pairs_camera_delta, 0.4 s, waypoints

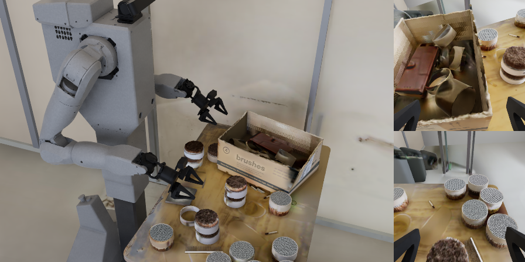R -2 221 1692, 89 45 -9, -35 53 -78, 89. L 108 -62 2088, 74 65 -15, -60 55 -58, 89. Camera 1403, 0 -83 -56

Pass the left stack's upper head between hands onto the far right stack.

R: position x=+1 y=-2 z=-1 | L: position x=-98 y=+26 z=+63 rotation rx=+18.7 ry=+10.6 rz=+23.6
